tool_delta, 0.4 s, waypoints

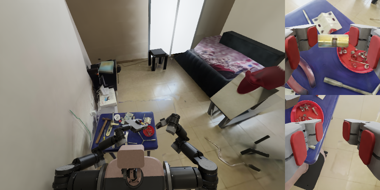R 144 1072 543, -14 94 31, 92 1 38, 46. L -19 1141 615, 47 72 52, 75 -1 -66, 56. Camera 1225, -2 74 67, 100 3 0

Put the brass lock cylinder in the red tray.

R500500500500500499501 L493572518489503512498
